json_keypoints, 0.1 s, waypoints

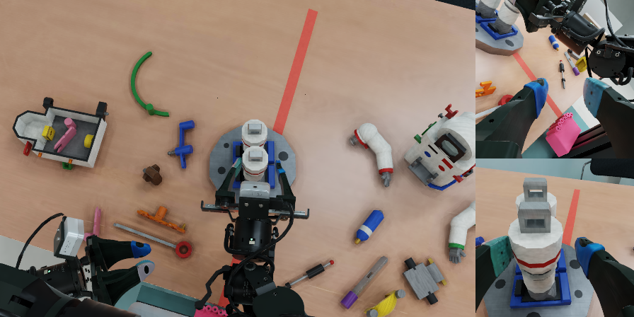R 310 1 113, 97 19 -15, 20 -98 3, 54. L 118 125 126, 56 -83 -9, -62 -48 62, 30. Camera 60 -38 912, 30 9 -95, 28 -96 0
{"right": {"points": [193.7, -21.8, 130.4, 302.8, 37.5, 111.6, 317.5, -35.0, 114.2]}, "left": {"points": [50.9, 223.9, 136.2, 102.0, 112.6, 141.6, 133.3, 136.8, 110.4]}}

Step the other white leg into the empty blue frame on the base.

{"right": {"points": [189.9, -20.3, 174.8, 296.8, 44.5, 157.4, 314.3, -31.5, 156.6]}, "left": {"points": [51.3, 224.8, 137.1, 102.3, 113.4, 142.2, 133.3, 137.4, 110.8]}}
